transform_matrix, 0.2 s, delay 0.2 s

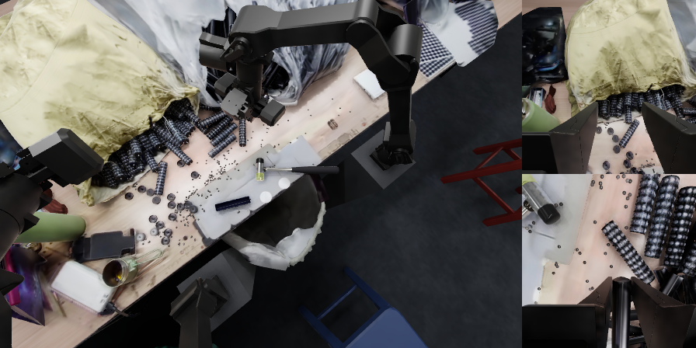R 320 -40 70, -9 14 -99, 95 29 -5, 15. L 318 328 309, 77 -3 -64, -3 -100 1, 41. Camera 47 123 603, 22 -16 -96, -60 -80 0
right matrix: -0.283 0.955 -0.091 0.320 0.946 0.294 0.139 -0.040 0.159 -0.047 -0.986 0.070; gripper: 0.015
left matrix: 0.638 -0.026 0.769 0.318 -0.006 -1.000 -0.029 0.328 0.770 0.014 -0.638 0.309; gripper: 0.041

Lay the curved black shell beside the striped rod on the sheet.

right matrix: -0.217 0.973 -0.077 0.308 0.962 0.227 0.153 -0.018 0.166 -0.041 -0.985 0.074; gripper: 0.009
left matrix: 0.638 -0.025 0.770 0.318 -0.004 -1.000 -0.029 0.328 0.770 0.015 -0.638 0.309; gripper: 0.042
